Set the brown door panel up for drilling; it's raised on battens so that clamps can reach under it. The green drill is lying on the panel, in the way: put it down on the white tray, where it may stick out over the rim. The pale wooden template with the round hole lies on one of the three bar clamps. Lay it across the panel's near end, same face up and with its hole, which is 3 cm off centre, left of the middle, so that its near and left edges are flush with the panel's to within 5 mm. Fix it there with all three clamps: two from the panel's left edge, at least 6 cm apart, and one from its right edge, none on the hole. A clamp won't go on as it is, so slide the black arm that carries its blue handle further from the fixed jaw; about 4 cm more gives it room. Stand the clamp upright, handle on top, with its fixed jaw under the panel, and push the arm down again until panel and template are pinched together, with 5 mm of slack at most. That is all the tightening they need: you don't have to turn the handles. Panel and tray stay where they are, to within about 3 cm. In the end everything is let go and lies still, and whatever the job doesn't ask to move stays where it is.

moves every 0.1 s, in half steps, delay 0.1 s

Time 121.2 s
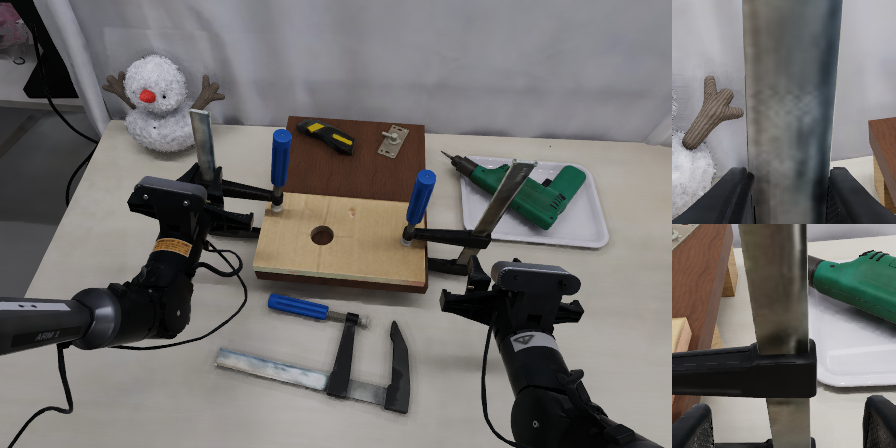C559 R552627313508540591599504489049 L455619347509511599598515490025

L503514508496498484490
L481520512494498481490
L472524515491498479490
L479520513494500485490
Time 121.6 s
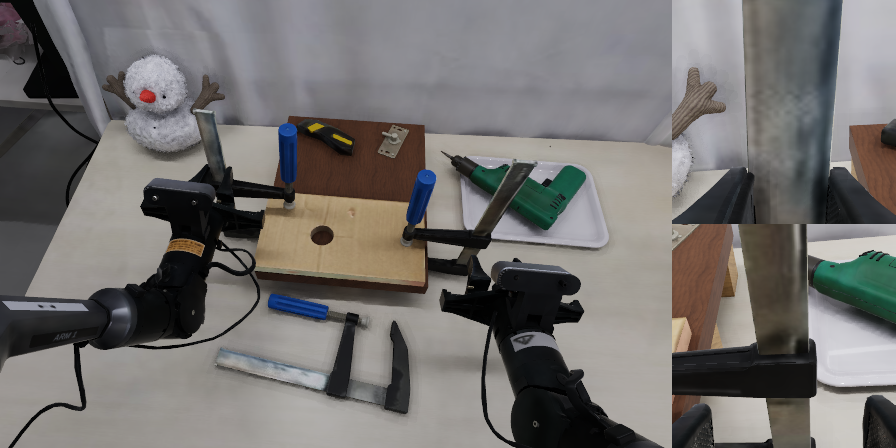C559 R552627313508540591599504489049 L454620348508511599599506492025

L491518505495502491490
L498516500496502496490
L502516498496504496490
L502514498496502496490
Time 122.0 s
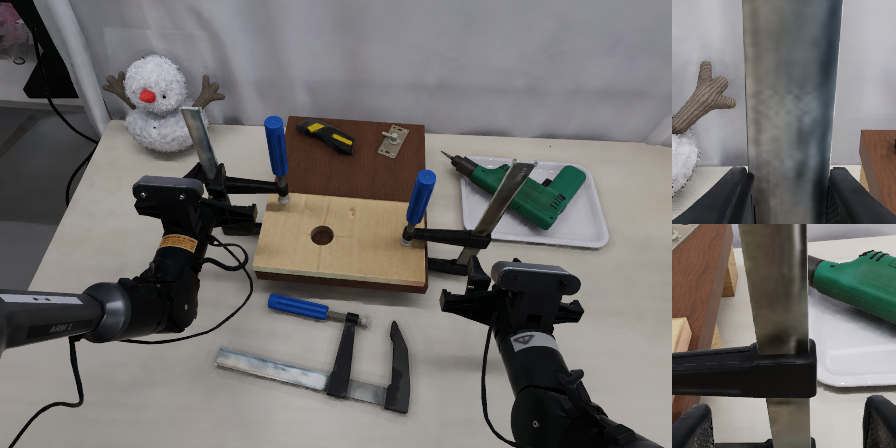C559 R552627313508540591599504489049 L453621349507511599600503492025

L502516498
L500514498
L500514498
L498512498
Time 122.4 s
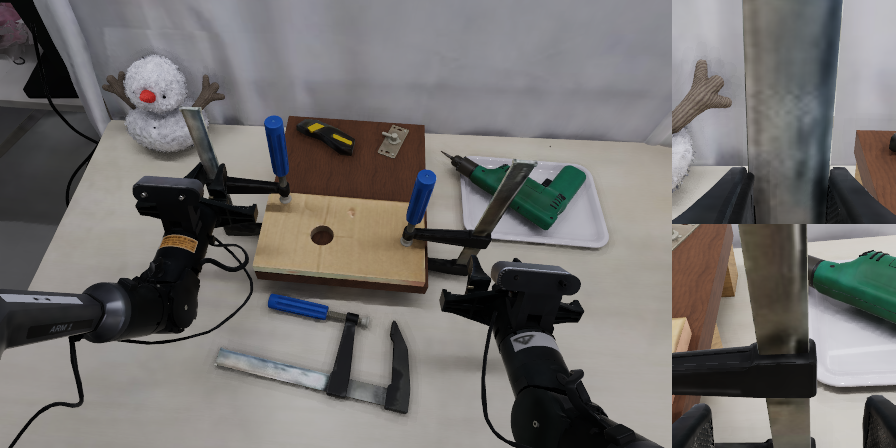C559 R552627313508540591599504489049 L453621349508511599600501492025

L500512498
L500512498496500500514
L500512498
L500512498
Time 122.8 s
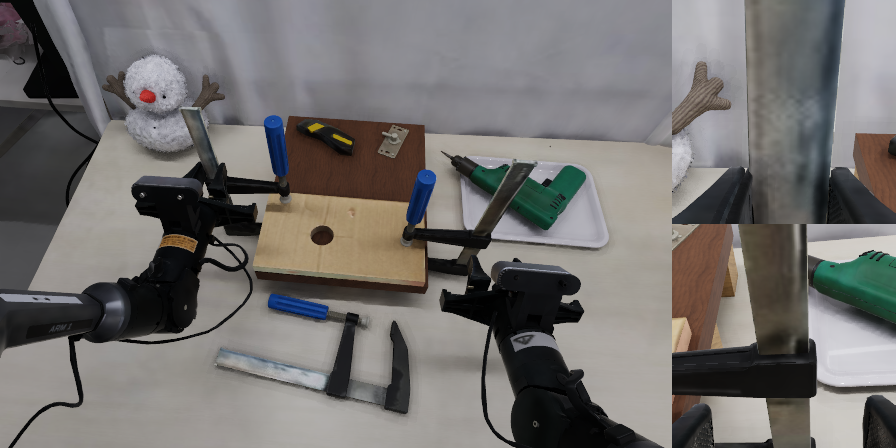C559 R552627313508540591599504489049 L453616350508504600600498492037

L500544496485502510491
L498558496479502511490
L498556496479502511494
L498552496481500508500
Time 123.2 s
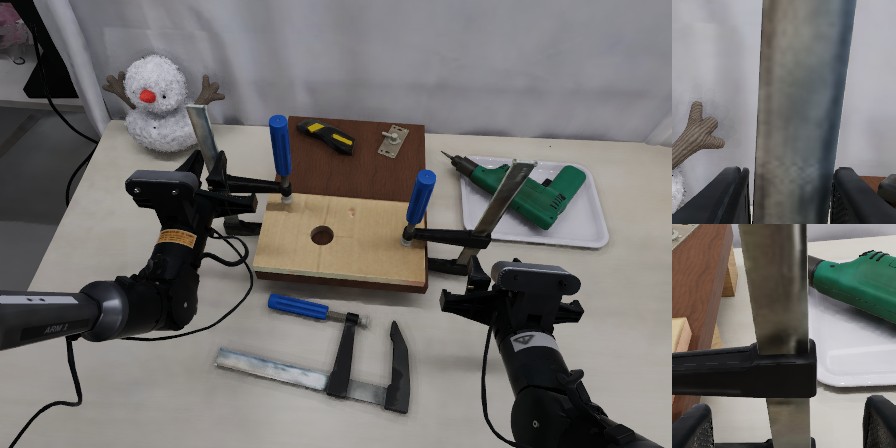C559 R552627313508540591599504489049 L454616350509505599600498491029

L495540495487500508500
L496526496493500505500
L496514496
L496506498
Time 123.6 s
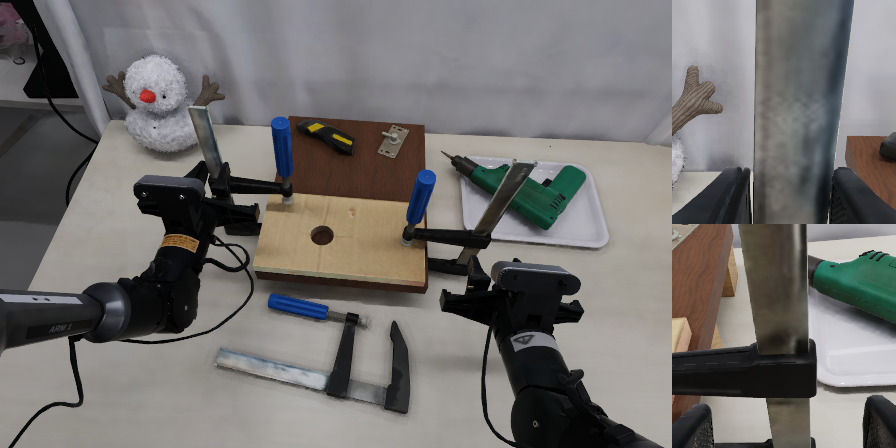C559 R552627313508540591599504489049 L454620349510511599600501490029

hold
hold
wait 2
L496516502
L495534505
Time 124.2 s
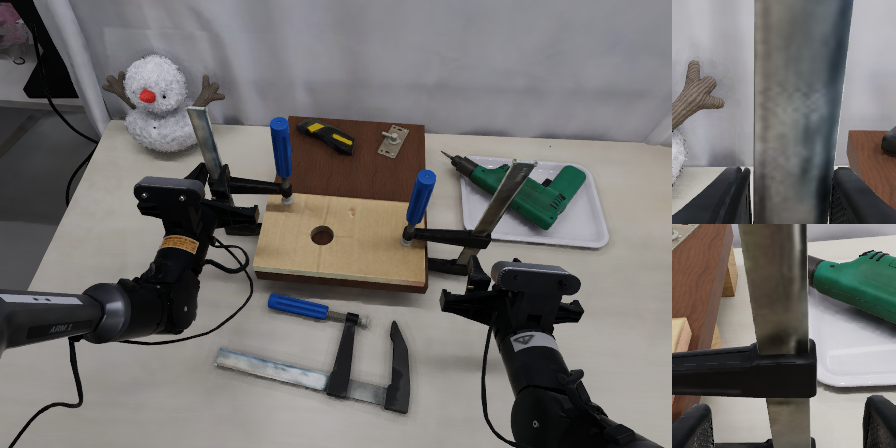C559 R552627313508540591599504489049 L454621349509511599600501490029

L494542499496500500500
L495540495492500499500
L495550491486502500500
L494564487480502502500
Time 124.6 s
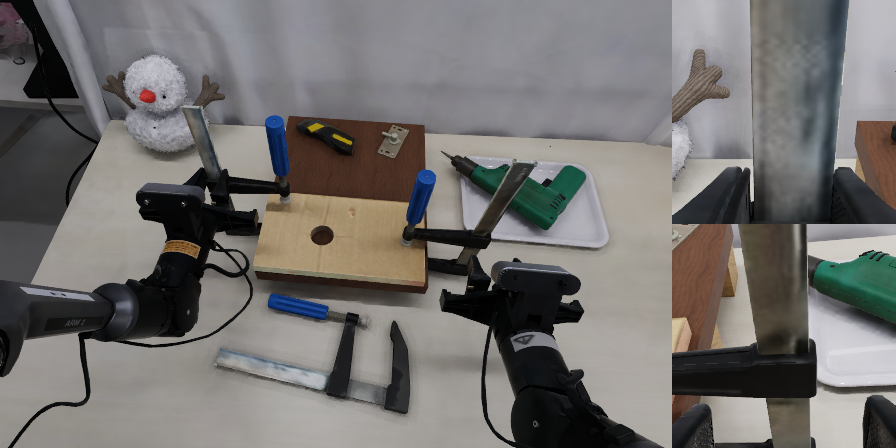C559 R552627313508540591599504489049 L453624350509510599600501491029

L494578483476502503500
L492588481472502505500
L492590481470502506500
L491590479470502506500
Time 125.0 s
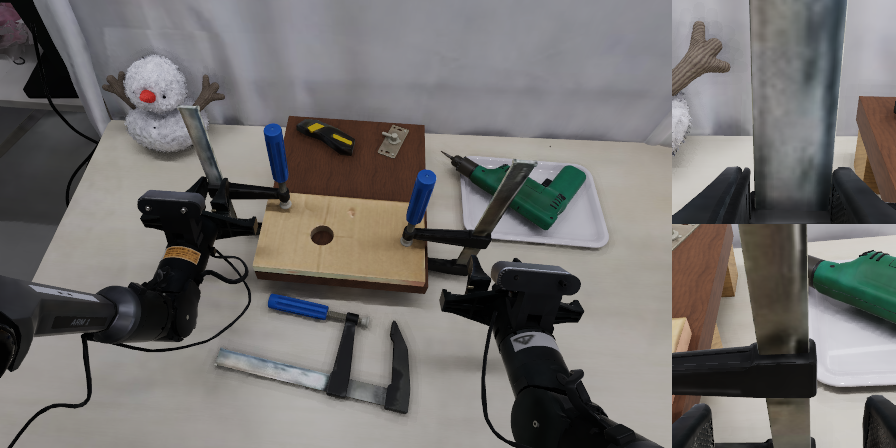C559 R552627313508540591599504489049 L452630348509515598600500490029

L489592479470500506500
L487594477468500504500
L487590479470500506500
L489588479470500506500
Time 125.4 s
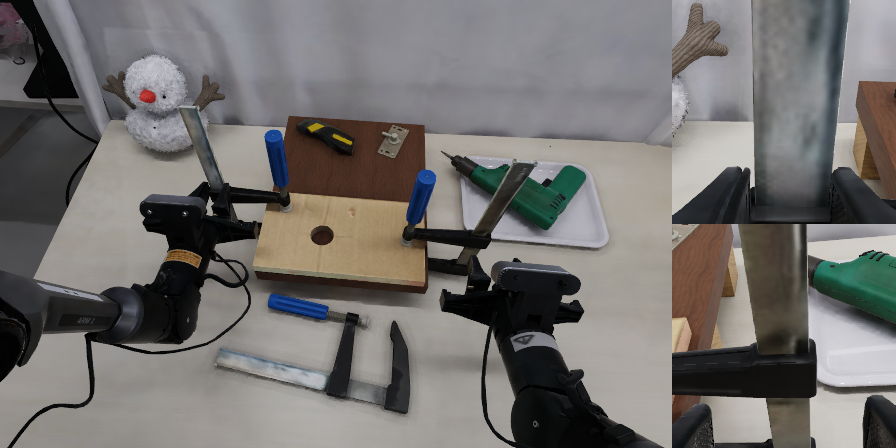C559 R552627313508540591599504489049 L452631349510516598600498490029

L487588477469500508500
L487588477469500510500
L487588477469500510500
L487588477469500510500
L489588477469500510500
L489588477469500510500
L495542489472500505500
L500494498478500503500
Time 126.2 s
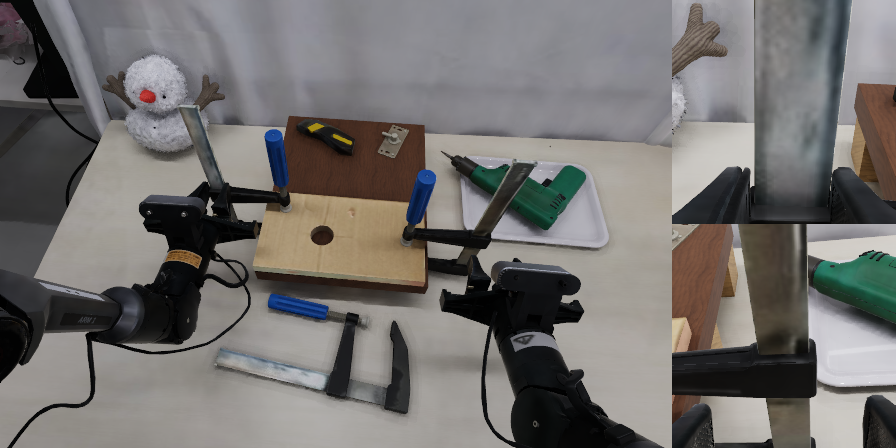C559 R552627313508540591599504489049 L452631348510516598600498490029

L499492494474500503521
L497490490474500503521
L500484464478500503511
L503474439482502502500
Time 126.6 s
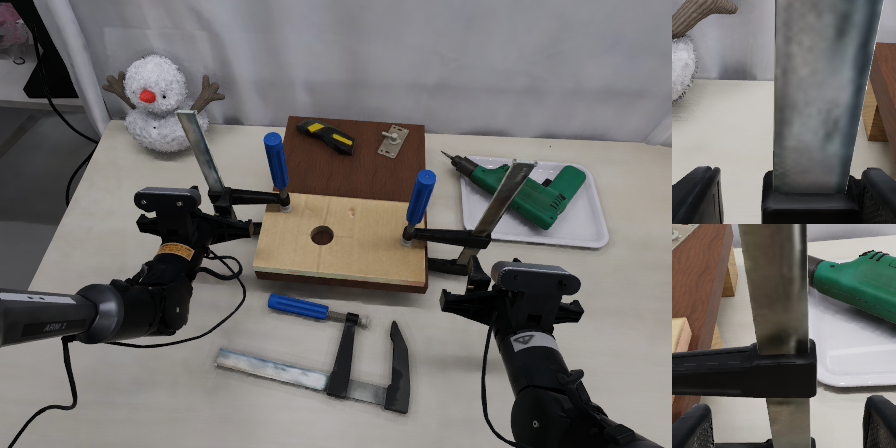C559 R552627313508540591599504489049 L450632347508531595600498492048

L509470420484504498500
L520472411481510492500
L563488406464524472479
L603504401448534456479
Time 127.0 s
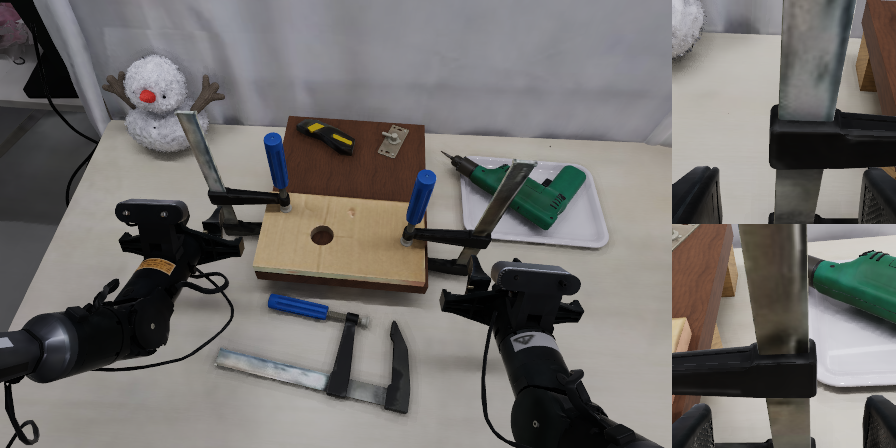C559 R552627313508540591599504489049 L450629332512545589599493490039

L637520395430540452489
L650524390421542459500
L648516404426538473500
L610506428446526488500
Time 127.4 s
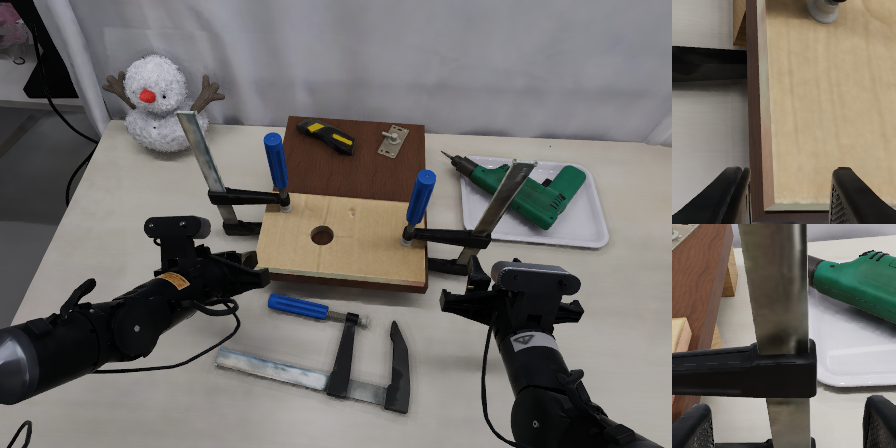C559 R552627313508540591599504489049 L468635317537569562592466482029

L606516427440522501500
L615532418434522522500
L632542406430526535500
L626544405441518547500
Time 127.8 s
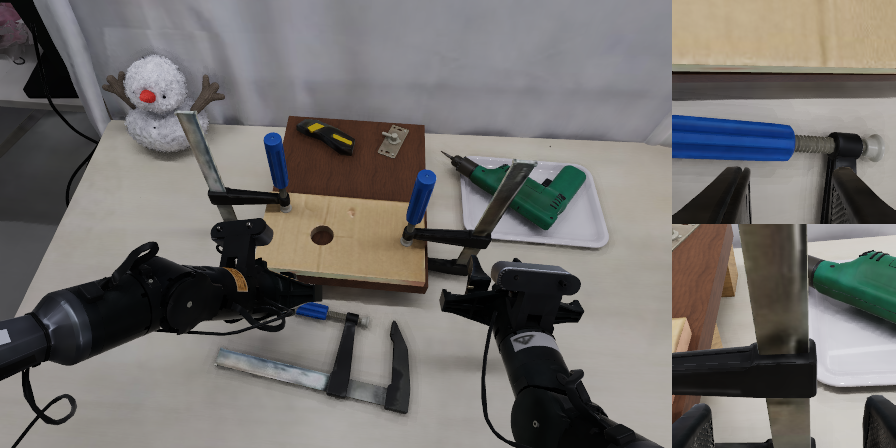C559 R552627313508540591599504489049 L487640305541587527591462484029

L616544410454514556500
L605542419473506560500
L598538426487502560500
L561520451497500539500
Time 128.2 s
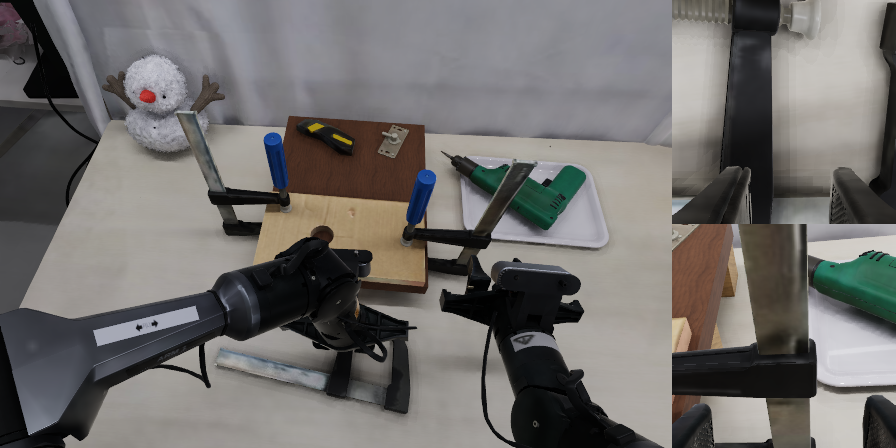C559 R552627313508540591599504489049 L509651290509600499598491484029

L527502475502500520500
L505490495503500506500
L507486505
L507486505
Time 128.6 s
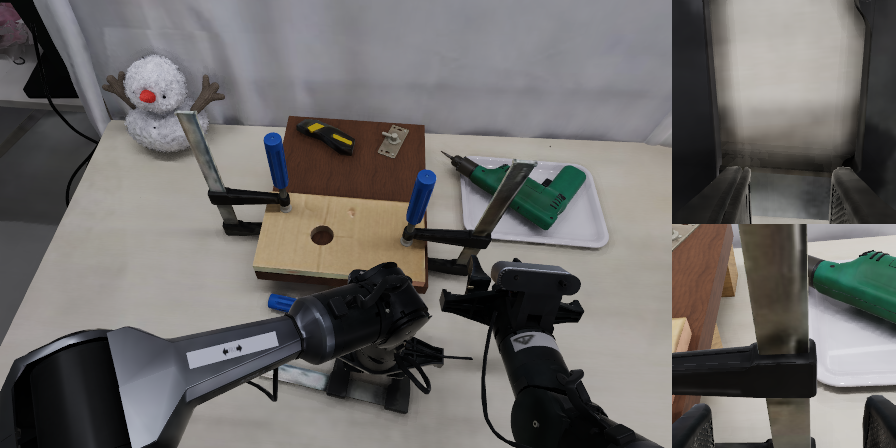C559 R552627313508540591599504489049 L512653286500600498599499484029

L507486505
L504490504
L504492502
L504494500
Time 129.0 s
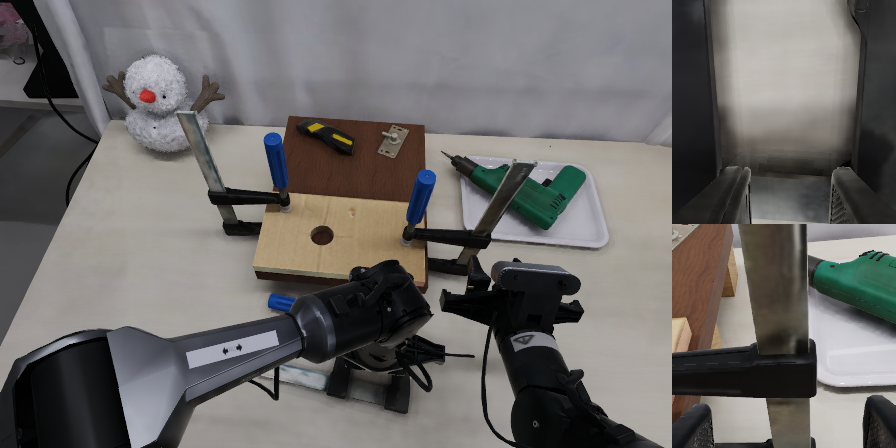C559 R552627313508540591599504489049 L512652287500600499599499484029

L502494500
L502496498
hold
L502524502
L505548505500502502500
L504568504498502504500
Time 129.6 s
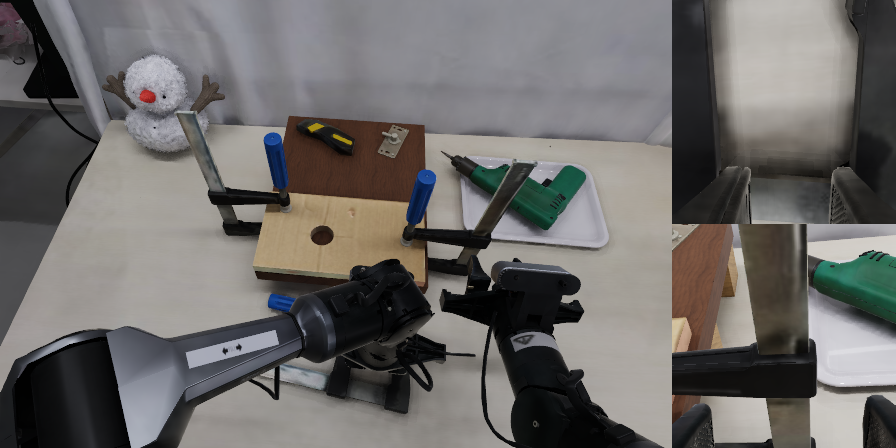C559 R552627313508540591599504489049 L513652287501600500599499484029

L500580502497502506500
L498562500496502504500
L498544500
L498526500500502502540
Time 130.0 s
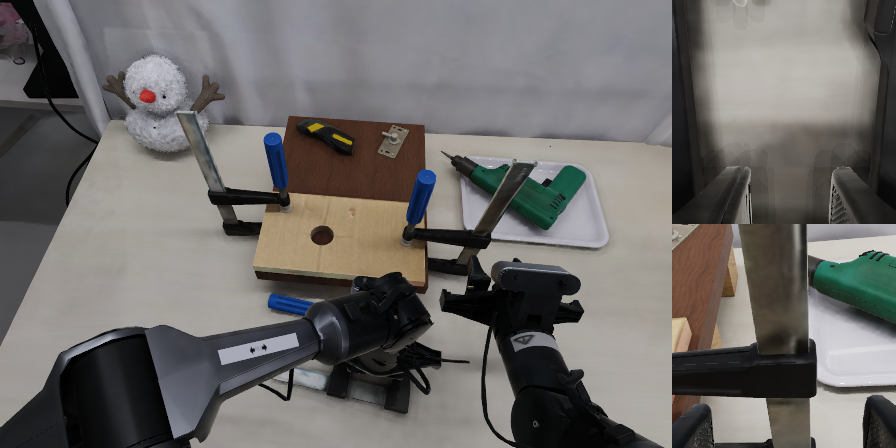C559 R552627313508540591599504489049 L513662287498600498599502484029

L498518500500500502540
L496516498498500502540
L500516498498502500529
L498516498498500502517
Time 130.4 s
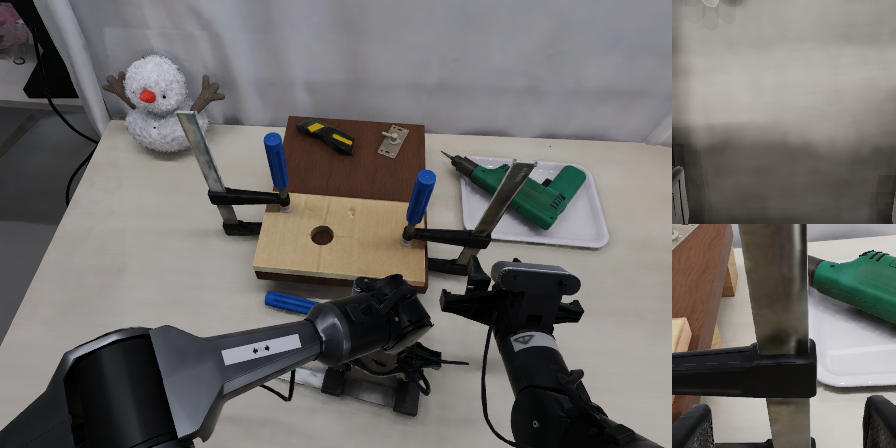C559 R552627313508540591599504489049 L513662288498600499599502483083

L496516498498500502506
L494516499
L496516498
L496514498
L494486499498496500463
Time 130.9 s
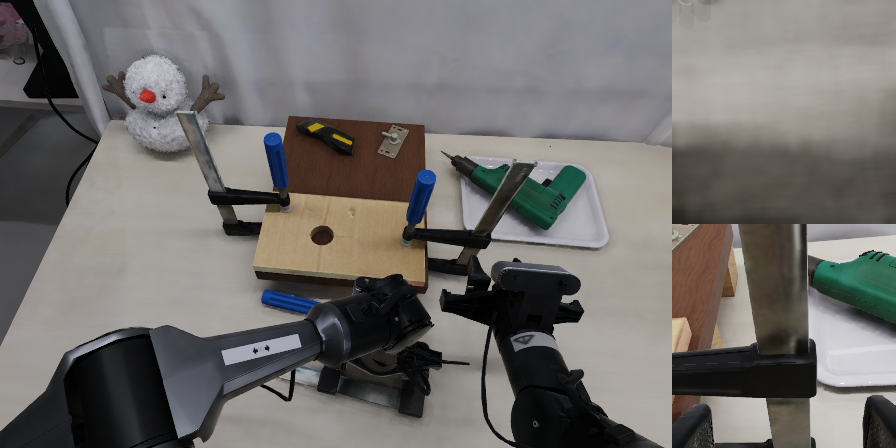C559 R552627313508540591599504489049 L513662288498600499599502483087

L492460497500494498463
L473450495493462491477
L457448493488430483495
L441462493482398480500
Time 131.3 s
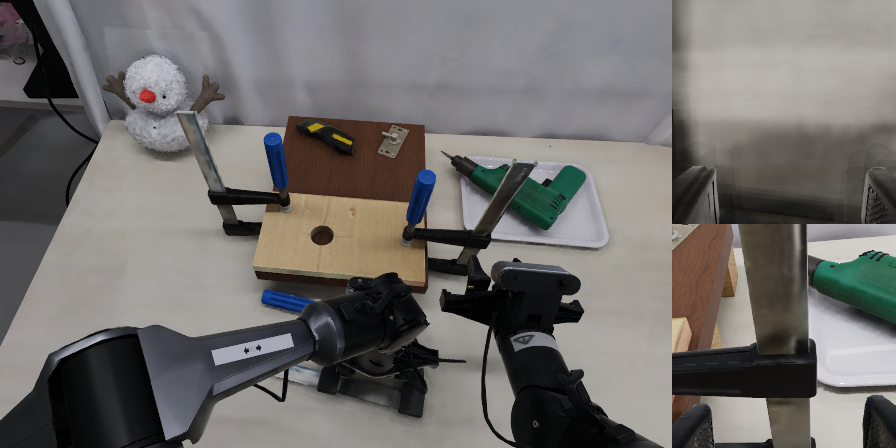C559 R552627313508540591599504489049 L509658286499600495600501499051

L437476495479378476500
L435482494477368477500
L435482494475364477500
L437480495475362479500
